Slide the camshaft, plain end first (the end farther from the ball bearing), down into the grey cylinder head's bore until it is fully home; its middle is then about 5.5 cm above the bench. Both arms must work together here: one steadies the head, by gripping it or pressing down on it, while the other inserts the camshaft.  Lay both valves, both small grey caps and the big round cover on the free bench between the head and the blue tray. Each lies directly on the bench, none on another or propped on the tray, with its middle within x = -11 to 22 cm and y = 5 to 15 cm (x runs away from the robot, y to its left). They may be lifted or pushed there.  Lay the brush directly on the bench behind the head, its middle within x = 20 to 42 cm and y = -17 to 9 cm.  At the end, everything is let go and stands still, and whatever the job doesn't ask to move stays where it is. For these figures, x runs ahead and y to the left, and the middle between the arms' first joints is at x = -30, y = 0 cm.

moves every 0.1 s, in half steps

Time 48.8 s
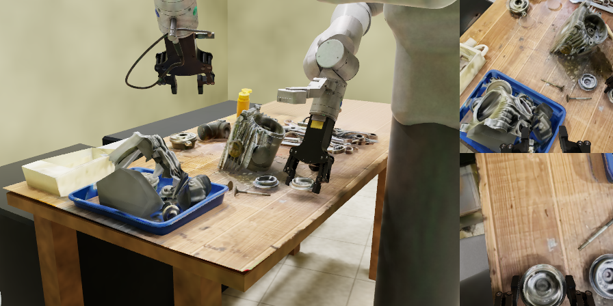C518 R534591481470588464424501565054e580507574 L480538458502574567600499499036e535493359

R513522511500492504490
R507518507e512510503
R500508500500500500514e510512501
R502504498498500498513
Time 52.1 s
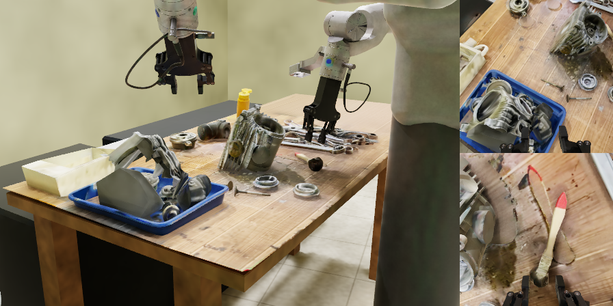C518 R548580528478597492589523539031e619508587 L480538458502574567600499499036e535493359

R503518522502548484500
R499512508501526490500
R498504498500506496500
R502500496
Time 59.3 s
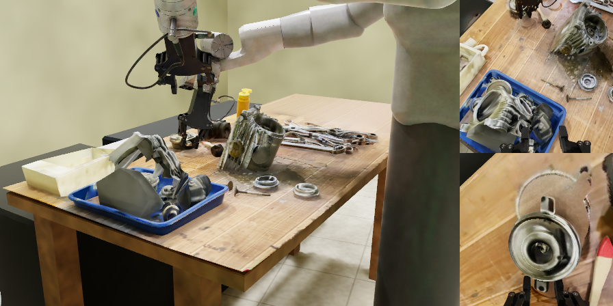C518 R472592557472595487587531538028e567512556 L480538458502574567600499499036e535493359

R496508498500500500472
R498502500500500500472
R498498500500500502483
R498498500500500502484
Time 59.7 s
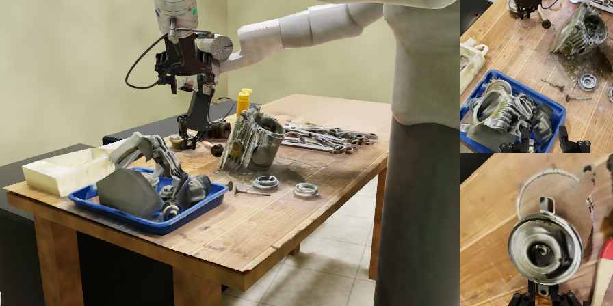C518 R471592556472595487587531538017e566512555 L480538458502574567600499499036e535493359

R500500502502500500484
hold
hold
hold
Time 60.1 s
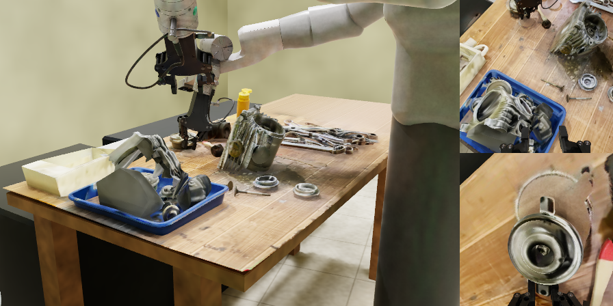C518 R472593557472595488587530538017e567512555 L480538458502574567600499499036e535493359

hold
R500484484
R502468470
R500464430500500498490
R501470403502502496490
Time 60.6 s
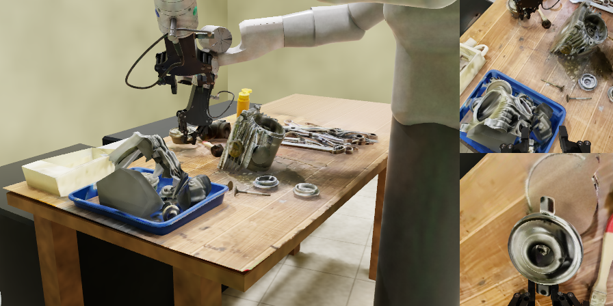C518 R472587549474596490589528537017e568514555 L480538458502574567600499499036e535493359

R495482372
R494492360498500500490
R506504360
R514508359498496500490
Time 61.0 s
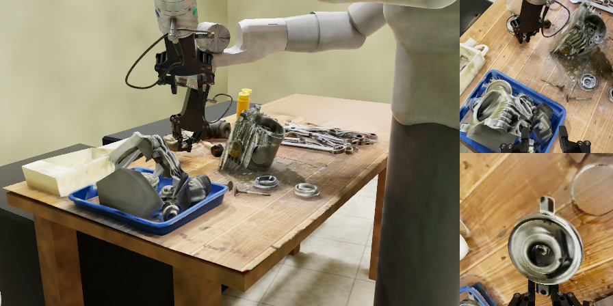C518 R471585523474596490589528536017e567518546 L480538458502574567600499499036e535493359

R526518378496494502490
R534522395496494502490
R532528432e514516498
R525526453498498502490e509506507
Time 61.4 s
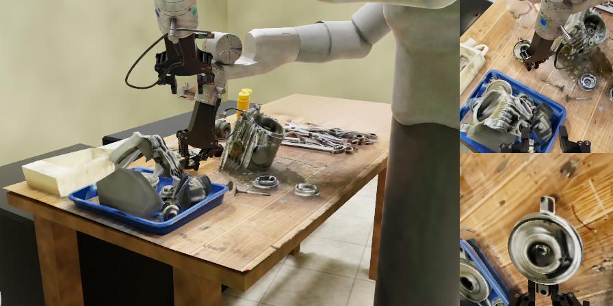C518 R477589504473595488588530538017e569523542 L480538458502574567600499499036e535493359

R512522486
R508520497
R504514500498500498514
R502508502500500498513
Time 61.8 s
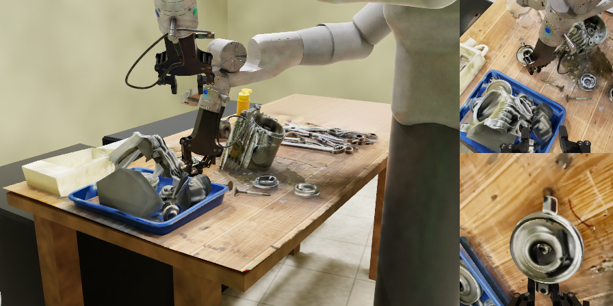C518 R478592504472595488587530538022e569523543 L480538458502574567600499499036e535493359

R500504500500500500511
R500500498e497494508
Re497494508
R498500504
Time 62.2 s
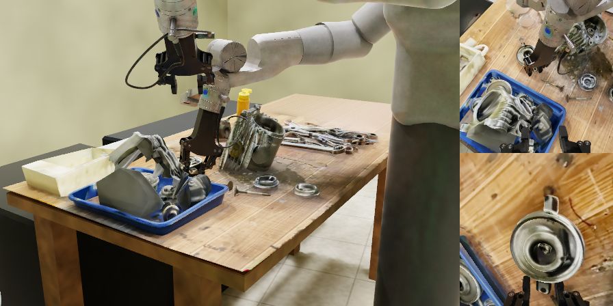C518 R478592503472595488587530538029e569523543 L480538458502574567600499499036e535493359

hold
hold
hold
hold
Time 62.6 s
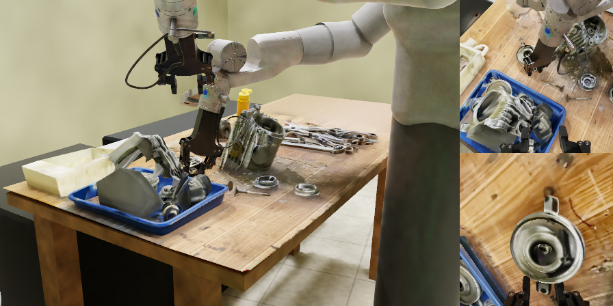C518 R478592503472595488587531538029e569522543 L480538458502574567600499499036e535493359

hold
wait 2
R508466503
R517432506
R515412508
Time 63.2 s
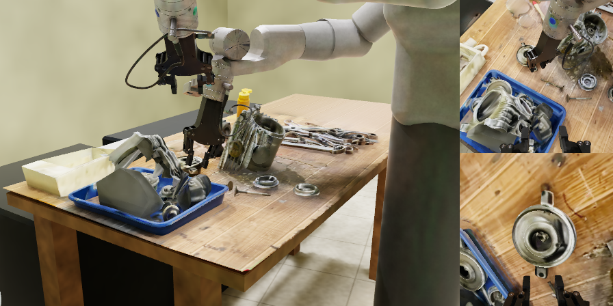C518 R481584504473595488588530538029e570522547 L480538458502574567600499499036e535493359

R513414511
R507448507
R498480504
hold
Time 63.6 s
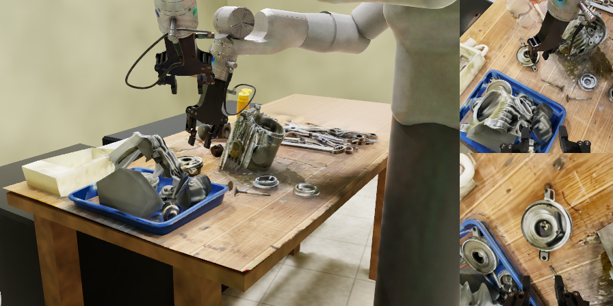C518 R482575505472595488587531538029e570520550 L480538458502574567600499499036e535493359

hold
hold
hold
hold
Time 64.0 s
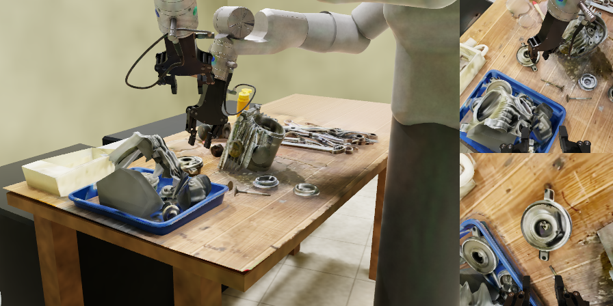C518 R482575505472595488587531538029e570520550 L480538458502574567600499499036e535493359

hold
hold
hold
hold
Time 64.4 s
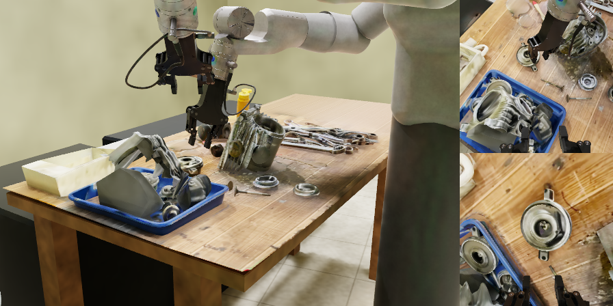C518 R482575505472595488587531538029e570520550 L480538458502574567600499499036e535493359

hold
hold
hold
hold
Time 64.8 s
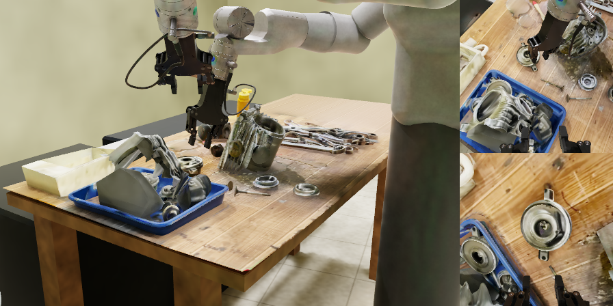C518 R482575505472595488587531538029e570520550 L480538458502574567600499499036e535493359

done
